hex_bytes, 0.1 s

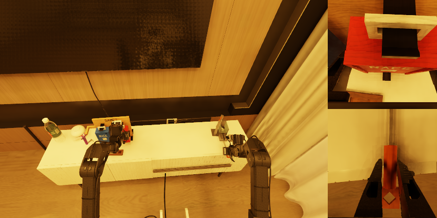R 440 941 543, 2 84 54, 100 0 -4, 16. L -265 846 619, -9 57 81, 99 0 11, 84. Camera 965, 1 71 71, 100 -1 0

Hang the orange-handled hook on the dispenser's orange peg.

763803794800800800FFF8008008008008008004AE
